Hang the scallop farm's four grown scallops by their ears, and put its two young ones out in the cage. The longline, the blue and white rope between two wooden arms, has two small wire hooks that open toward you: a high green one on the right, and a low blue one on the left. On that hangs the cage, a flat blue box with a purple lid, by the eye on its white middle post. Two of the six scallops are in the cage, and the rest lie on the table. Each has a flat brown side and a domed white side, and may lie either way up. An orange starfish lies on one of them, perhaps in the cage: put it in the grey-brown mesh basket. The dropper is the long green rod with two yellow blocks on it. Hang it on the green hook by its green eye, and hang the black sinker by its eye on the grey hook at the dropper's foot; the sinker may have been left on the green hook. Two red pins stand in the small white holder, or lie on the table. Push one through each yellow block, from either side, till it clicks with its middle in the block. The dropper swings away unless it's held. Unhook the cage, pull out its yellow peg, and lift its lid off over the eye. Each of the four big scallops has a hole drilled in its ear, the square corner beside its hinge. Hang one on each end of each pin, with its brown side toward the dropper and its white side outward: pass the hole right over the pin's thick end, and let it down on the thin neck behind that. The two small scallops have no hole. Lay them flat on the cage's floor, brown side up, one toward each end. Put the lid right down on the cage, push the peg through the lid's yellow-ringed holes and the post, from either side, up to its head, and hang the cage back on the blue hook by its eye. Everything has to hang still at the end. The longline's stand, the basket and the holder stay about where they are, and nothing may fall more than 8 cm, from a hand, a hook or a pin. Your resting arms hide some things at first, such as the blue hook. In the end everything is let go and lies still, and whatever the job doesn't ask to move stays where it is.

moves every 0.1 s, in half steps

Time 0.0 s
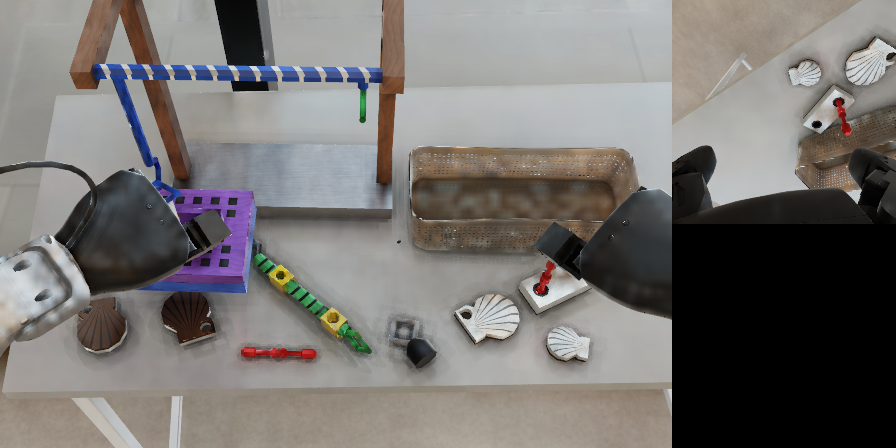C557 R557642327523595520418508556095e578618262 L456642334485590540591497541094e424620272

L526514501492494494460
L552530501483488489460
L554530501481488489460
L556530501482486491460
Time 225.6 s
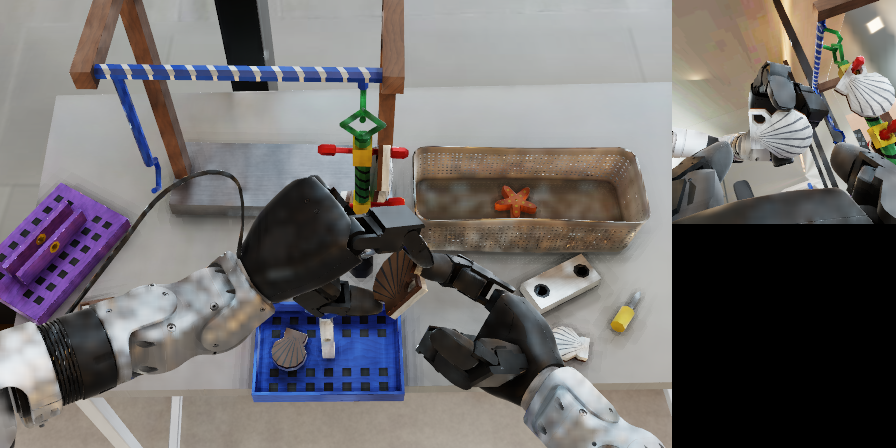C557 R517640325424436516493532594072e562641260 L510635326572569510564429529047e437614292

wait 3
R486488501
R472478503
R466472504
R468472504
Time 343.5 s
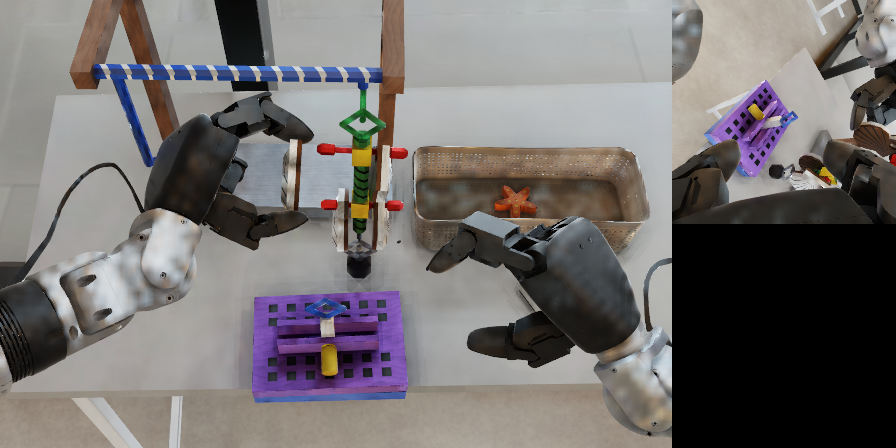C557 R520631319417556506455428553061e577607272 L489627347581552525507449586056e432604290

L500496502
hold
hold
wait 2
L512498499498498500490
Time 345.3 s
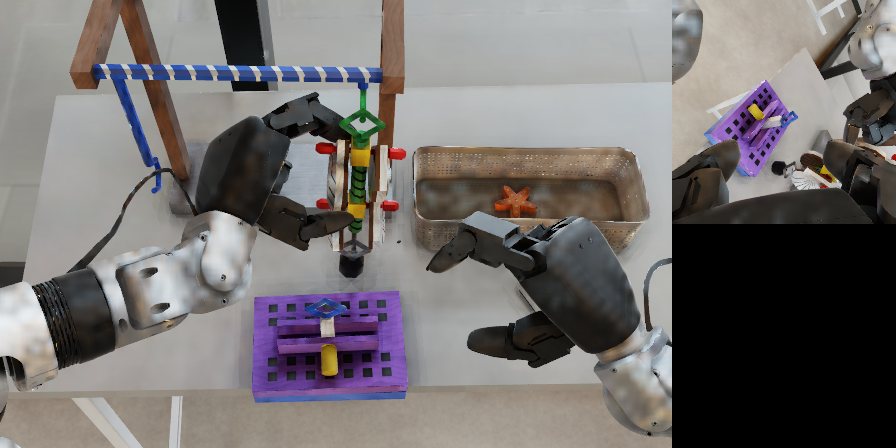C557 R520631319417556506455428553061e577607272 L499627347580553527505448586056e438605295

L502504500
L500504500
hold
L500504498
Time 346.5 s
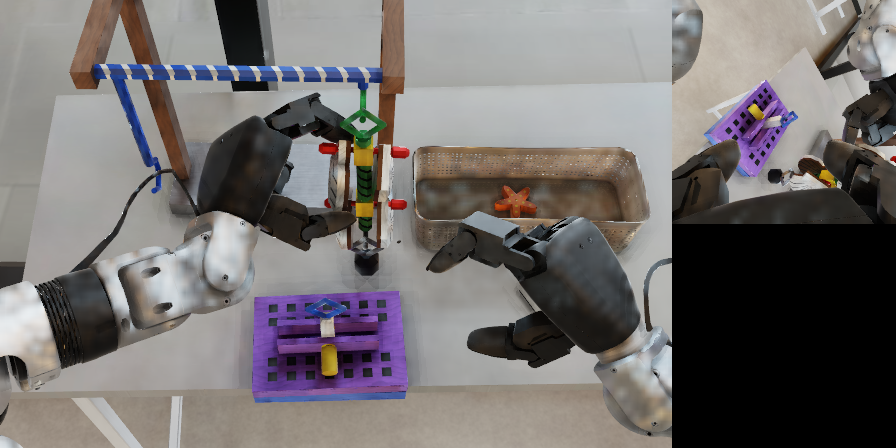C557 R520631319417556506455428553061e577607272 L500628347580553527505449586056e438606295

hold
hold
hold
hold
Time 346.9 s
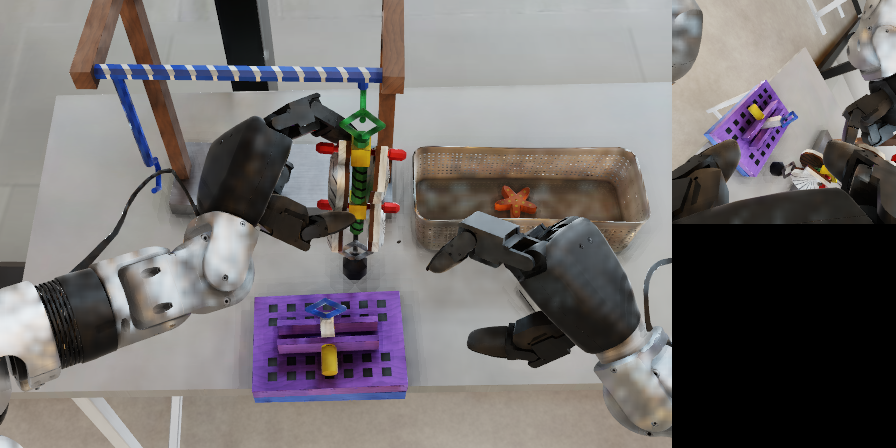C557 R520631319417556506455428553061e577607272 L499628347580553527505449586056e438606295

hold
hold
hold
hold
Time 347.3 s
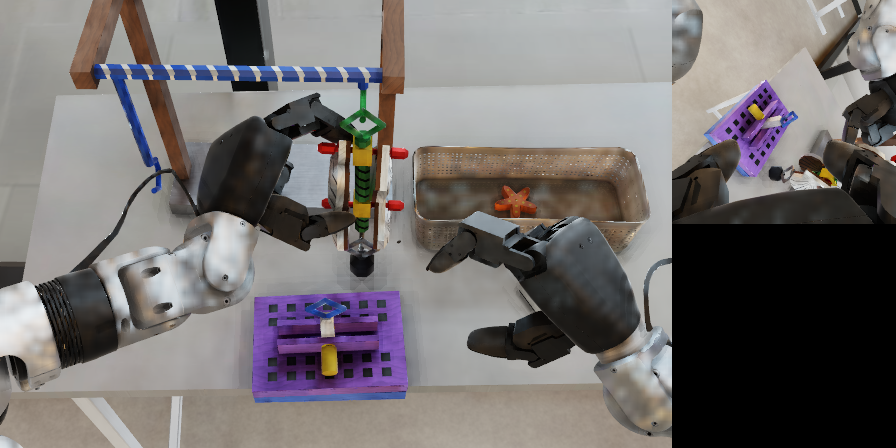C557 R520631319417556506455428553061e577607272 L499628347580553527505449586056e438606295

hold
hold
hold
hold
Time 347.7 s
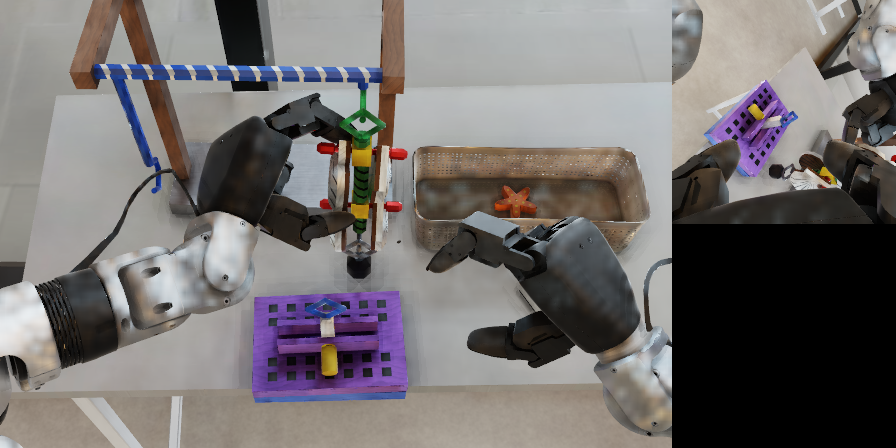C557 R520631319417556506455428553061e577607272 L500628347580553527505449586056e438606295

hold
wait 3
L500500498500500500522
L500500500500500500522
L500500500500500500519
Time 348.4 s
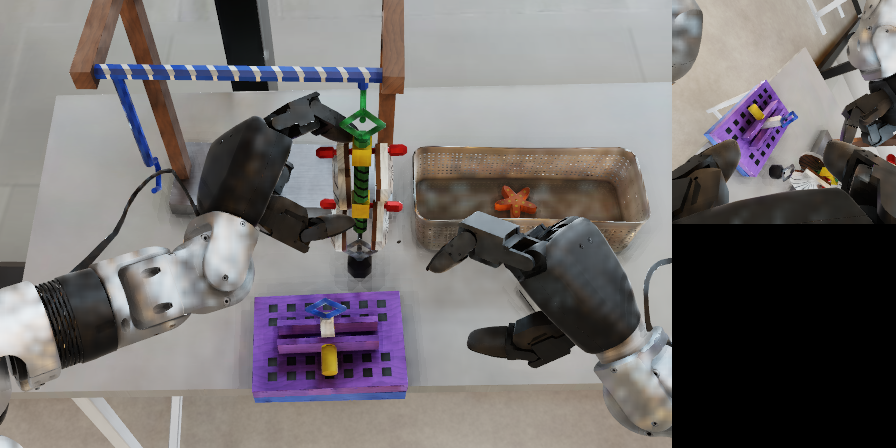C557 R520631319417556506455428553061e577607272 L500628347580553527505449586062e438606295

L498500500500500500513
L500500500500500500509
L500500500500500500507
L500500500500500500506
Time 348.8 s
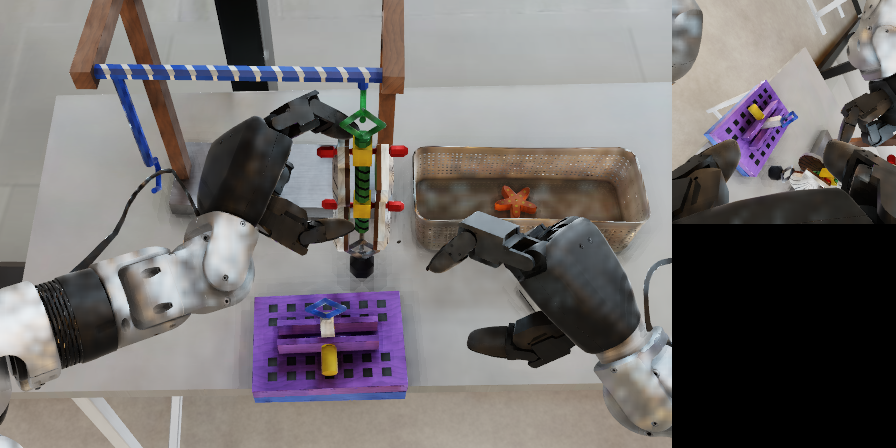C557 R520631319417556506455428553061e577607272 L500628347580553527505449586068e438606295

L500500500500500500506
L500500500500500500506
L482498499500500500506
L464496500500500500505
L457506490494498500505
L463518482488498501505
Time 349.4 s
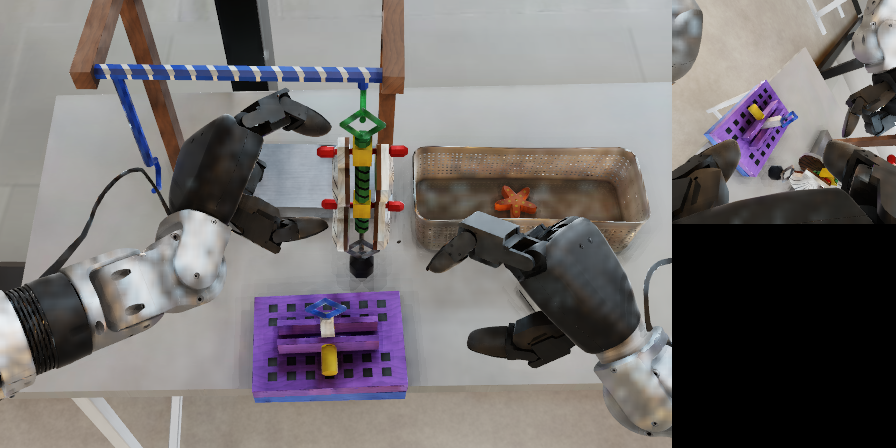C557 R520631319417556506455428553061e577607272 L493628347579554528503450587068e435605292

L476538467478496503505
L480552459472492505505
L488564451466490508505
L489570448464488510505
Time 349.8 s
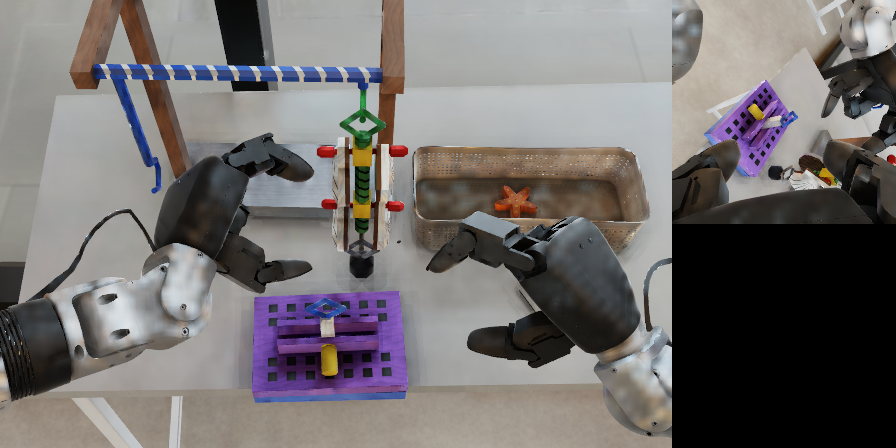C557 R520631319417556506455428553061e577607272 L490636341576561523501464593068e432605290

L496550464474492507505
L494546466476492507505
L494546468478492505505
L496550464476494505505
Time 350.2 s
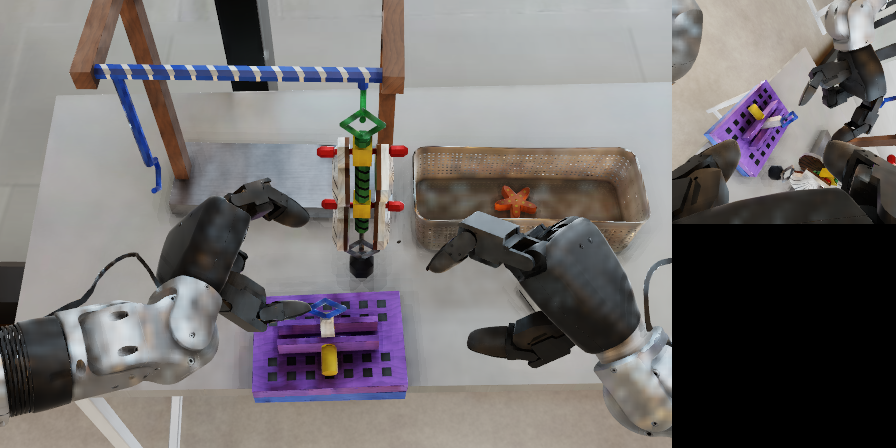C557 R520631319417556506455428553061e577607272 L489644335573566518496478597068e432606289

L497534474484496503505
L499528478486496503505
L499526478486496503505
L497528480486496505505
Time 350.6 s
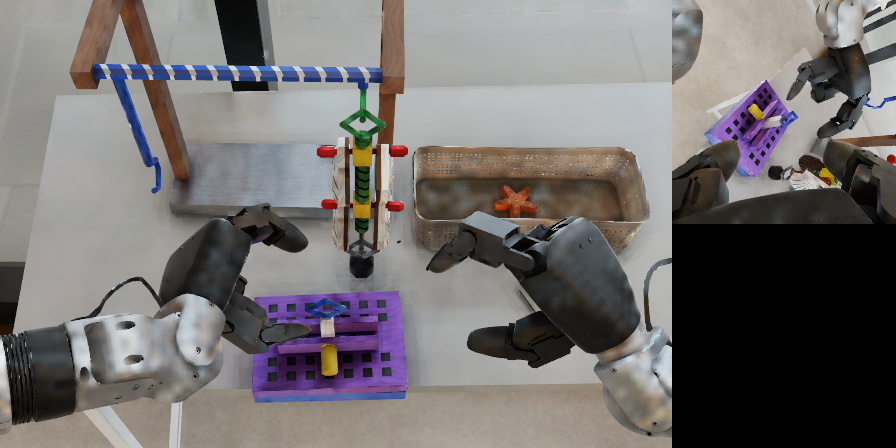C557 R520631319417556506455428553061e577607272 L489648332572568515494484599069e432607289

L497526480488498505505
L499524482490498502505
L499522482490498502505
L499520484490498502505
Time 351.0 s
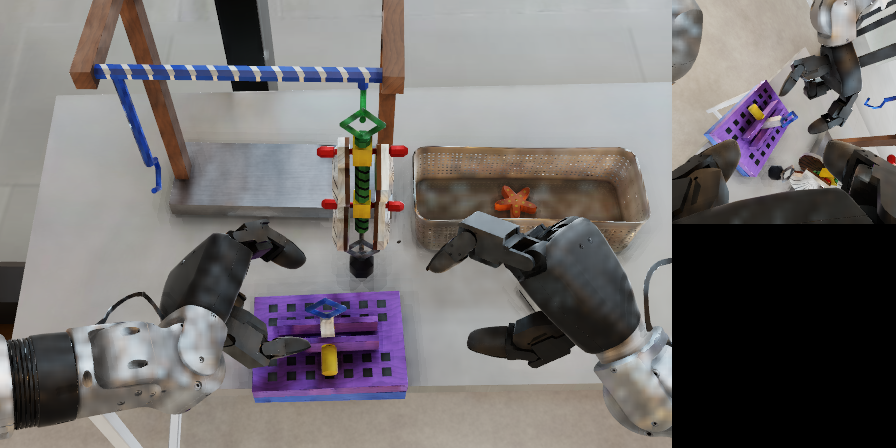C557 R520631319417556506455428553061e577607272 L488651330570570512492490599069e432607289

L499520484490498502505
L499516486492500502505
L499512488494500500505
L500510492496500500505
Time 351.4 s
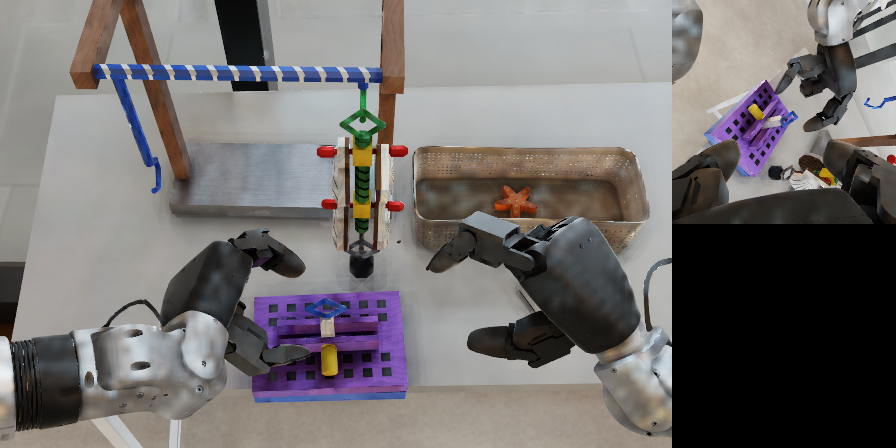C557 R520631319417556506455428553061e577607272 L488652329570571511492493599069e432608289

L500508494498500500505
L500506494498500500505
L500506494498502500505
L502504496498502500505
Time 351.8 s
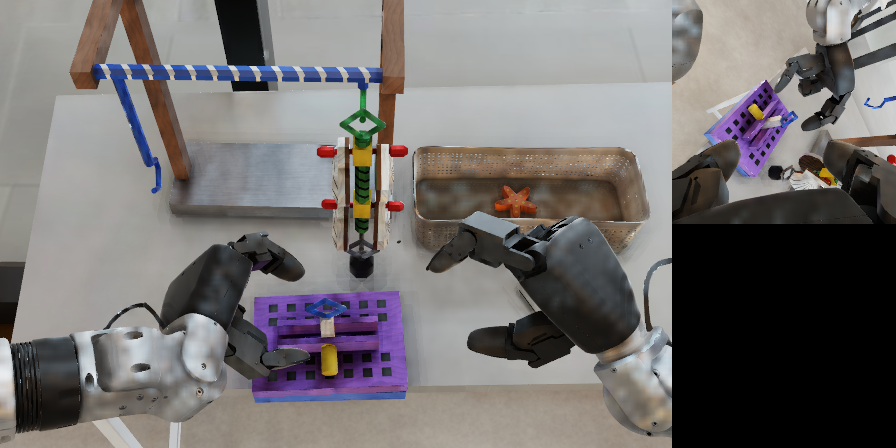C557 R520631319417556506455428553061e577607272 L488653328570571510492494599069e432608289

L502502498500502500505
L500500498500500500505
L500500500500500500505
L500500500500500500505
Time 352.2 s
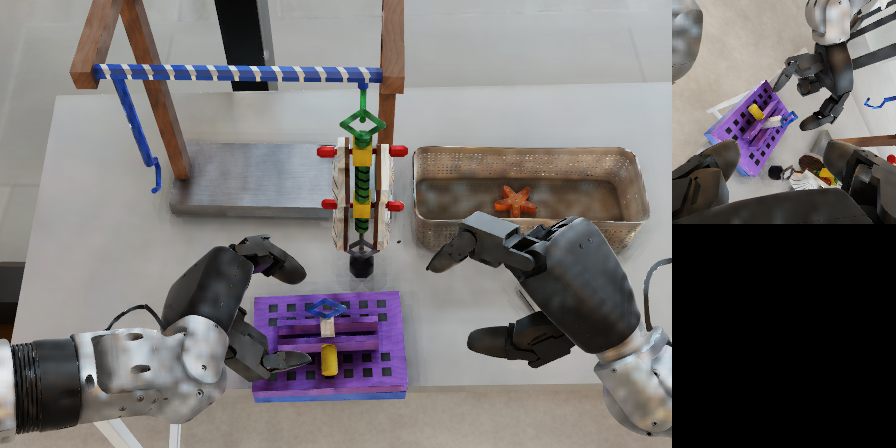C557 R520631319417556506455428553061e577607272 L488653328570571509492494600069e432608289

L500500502500500500505
L500500502500500500505
L506506500500500500461
L514514499502498500461
L518520499502498500470
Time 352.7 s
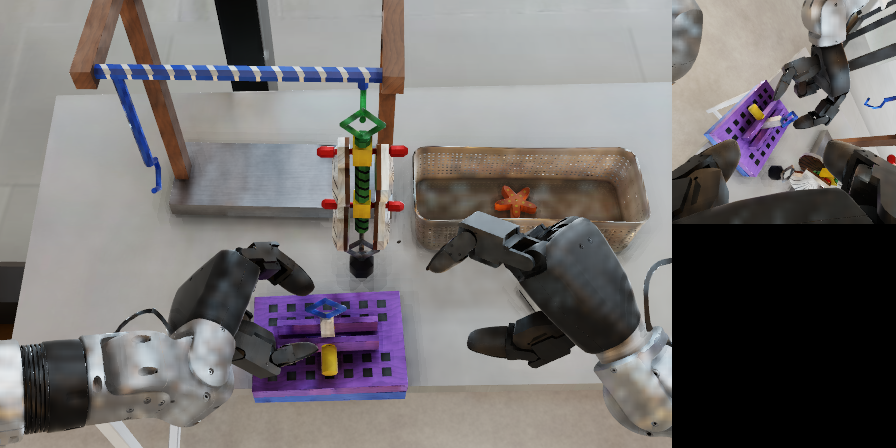C557 R520631319417556506455428553061e577607272 L490655327570571509492495600043e433610290

L516518501502498500484
L512516503502498502493
L510512503
L508512502
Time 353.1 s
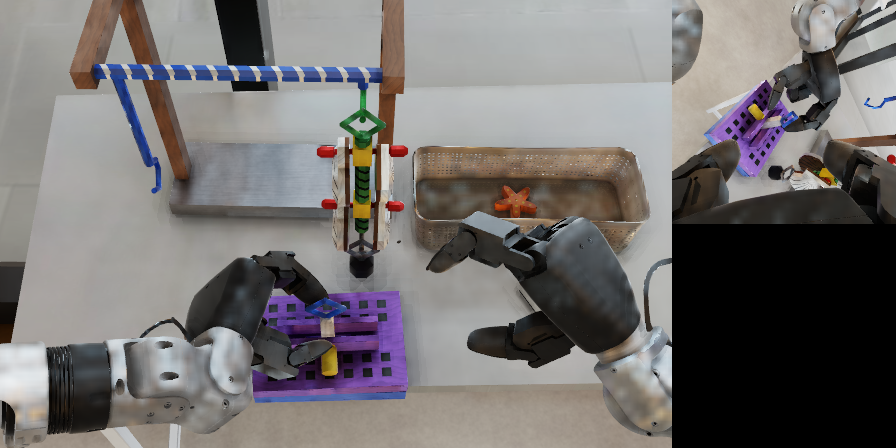C557 R520631319417556506455428553061e577607272 L492657327570571510492494599034e436612292

L506512502
L510512502
L510510502
L504506502
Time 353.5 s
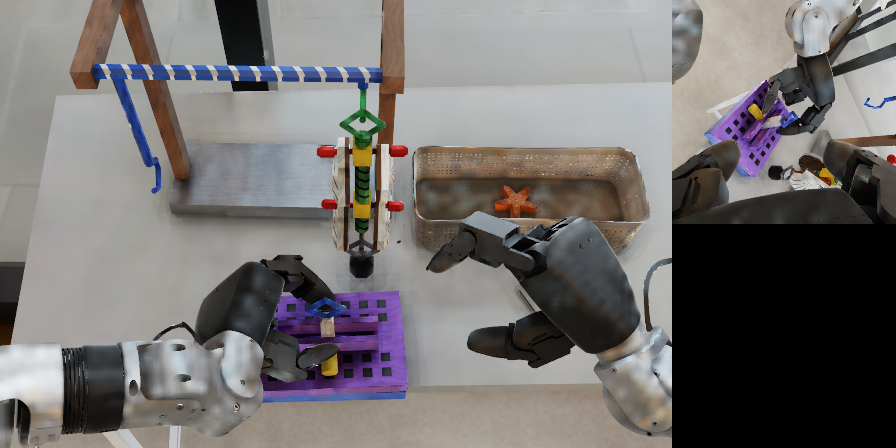C557 R520631319417556506455428553061e577607272 L494659327570571510492494599034e437614293

L502504502
hold
hold
hold
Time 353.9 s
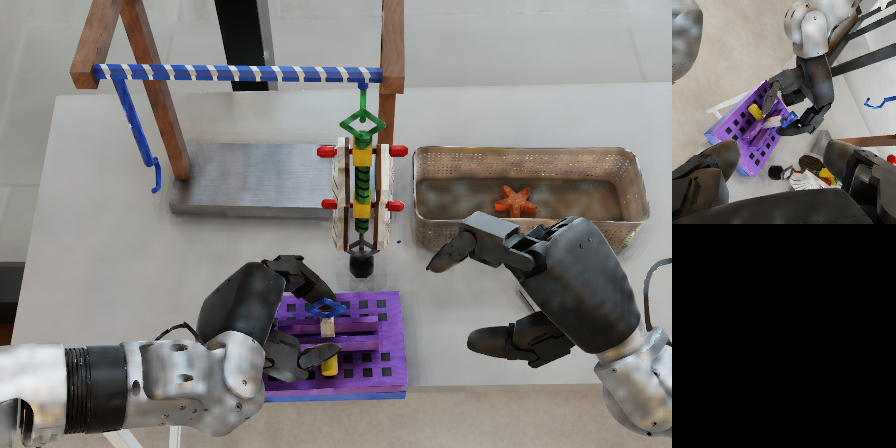C557 R520631319417556506455428553061e577607272 L494660328570571511491494599034e437614293

L500500500500500500468
L500500500500500500468
L500500500500500500479
L500500500500500500492
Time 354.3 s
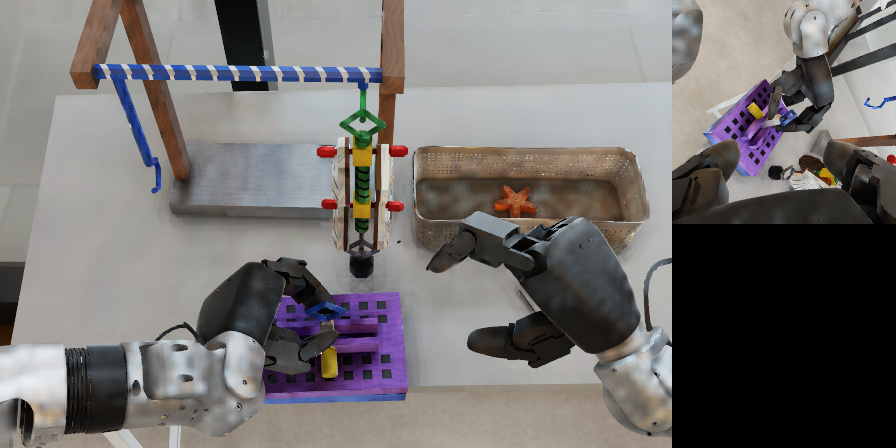C557 R520631319417556506455428553061e577607272 L494660328570571511491494599011e437614293

L500500500498500500492
L500500500500500500492
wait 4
L494484500
L488470501
L470456497
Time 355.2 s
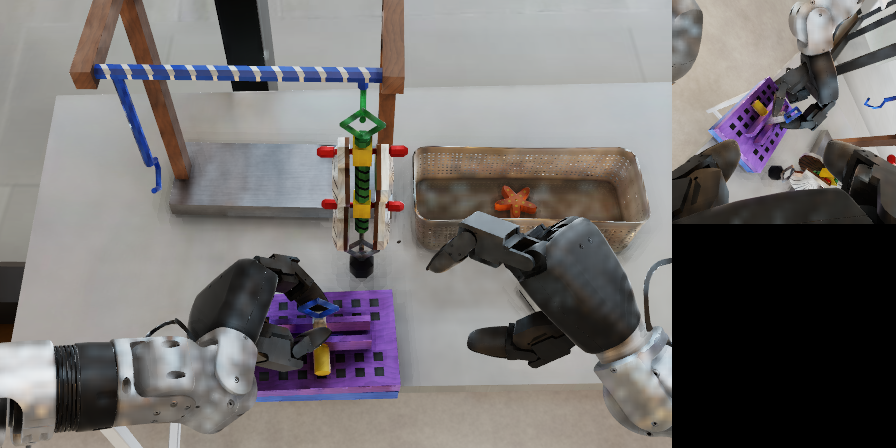C557 R520631319417556506455428553061e577607272 L493658328569572511491494599011e436613292

L456452500500502500492
L436458501
L434464499500504500492
L442472501504506500492
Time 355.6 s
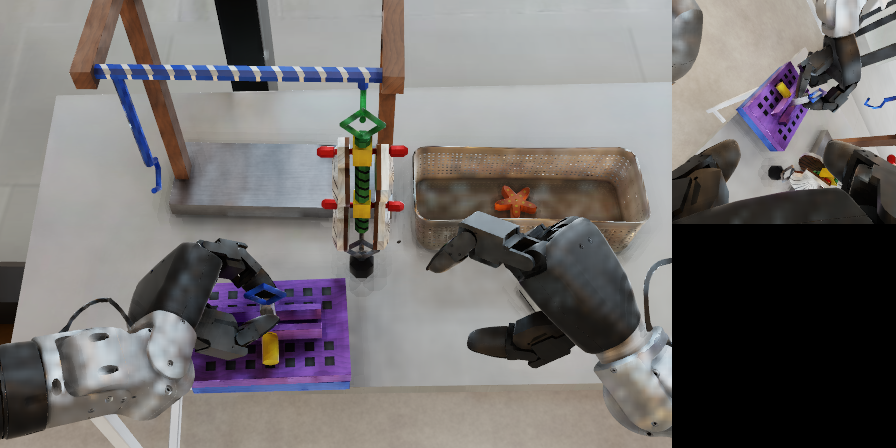C557 R520631319417556506455428553061e577607272 L480651328567573510491495599011e428604285

L446472501504508498492
L440474501502506500492
L436476501
L436478505502504502492
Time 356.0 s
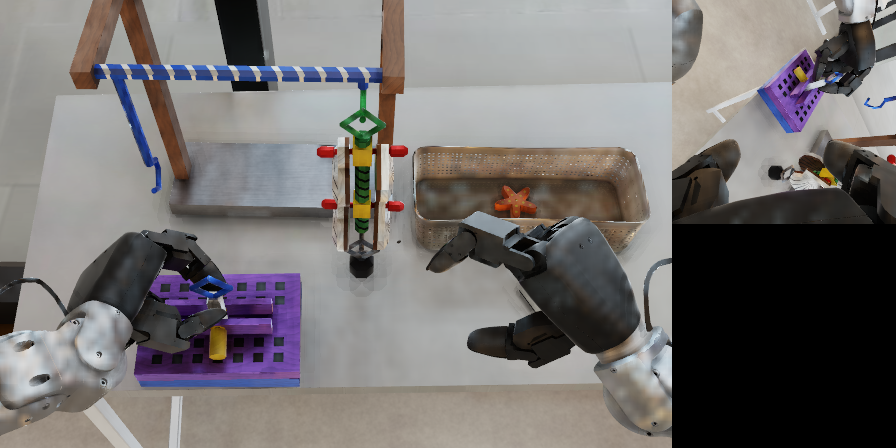C557 R520631319417556506455428553061e577607272 L469648328567573508494495600011e423599277

L430478511
L439480513
L453484526502504502492
L462486540502506504492
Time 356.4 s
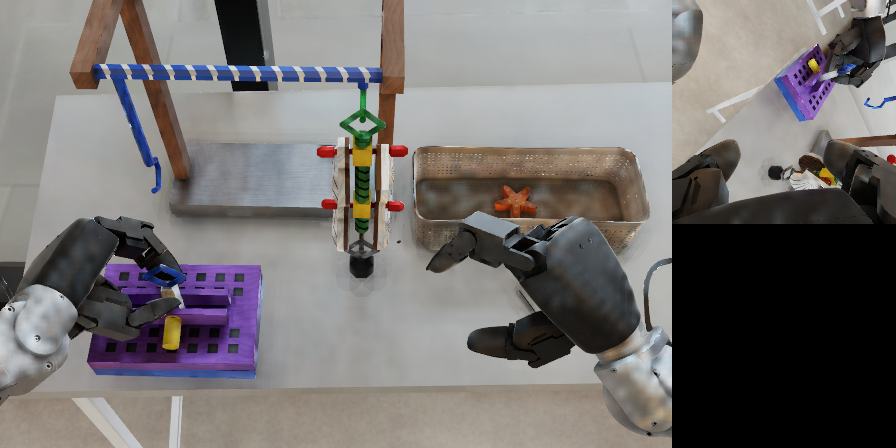C557 R520631319417556506455428553061e577607272 L460645330567574506496495600011e422597273

L464486544504502506492
L478484543504502504492
L492486540
L496486540504502502492
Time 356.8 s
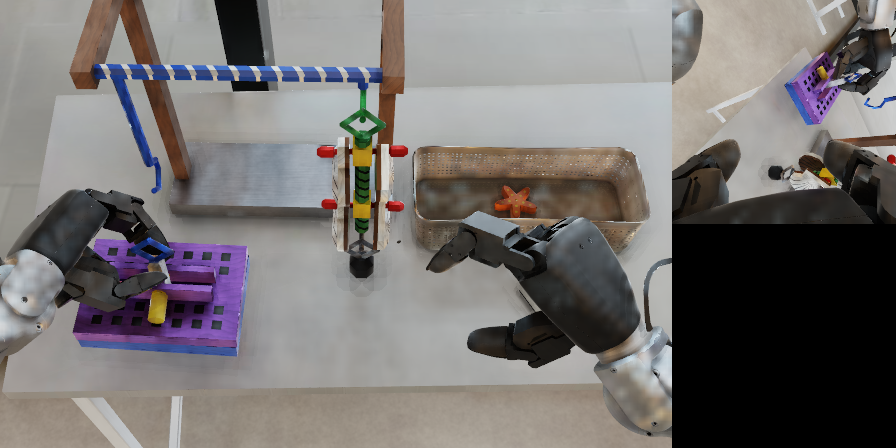C557 R520631319417556506455428553061e577607272 L457645336565576504499496600011e423598277

L492486534506500502492
L491486530506498502492
L495488526
L497486526506500502492
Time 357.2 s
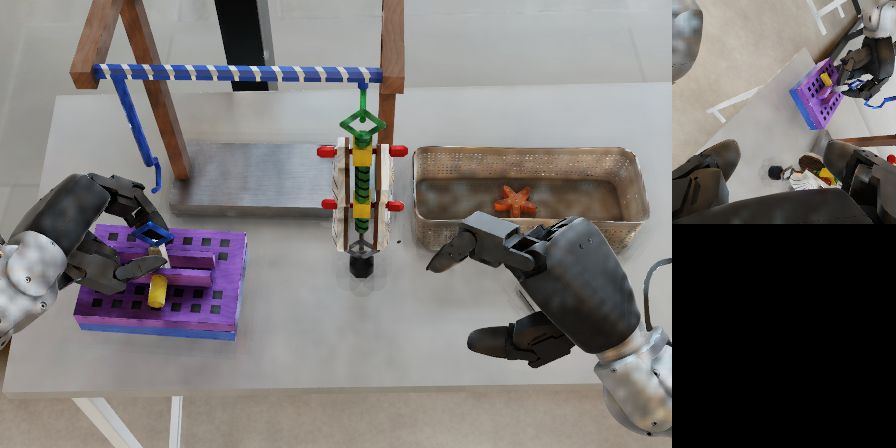C557 R520631319417556506455428553061e577607272 L456645339565576504499496600011e424599279

L497486526
L493486526
L497486520
L495486514
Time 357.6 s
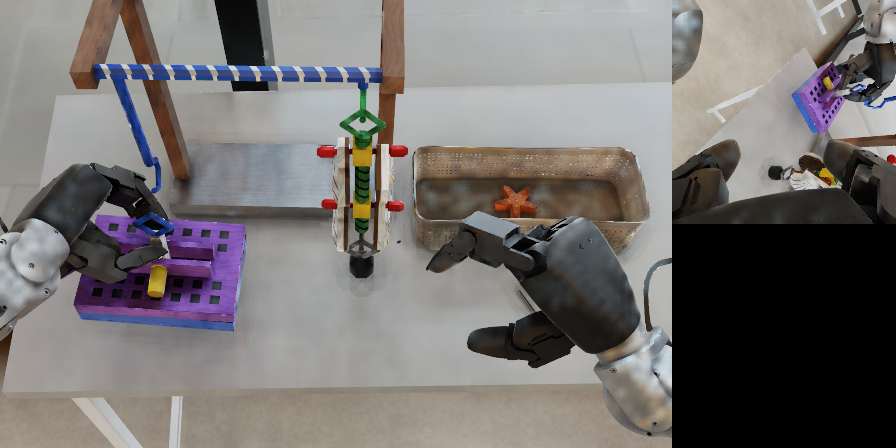C557 R520631319417556506455428553061e577607272 L456646342564577504500496600011e425600281

L498484510
L498484508
L500486508
L500486508
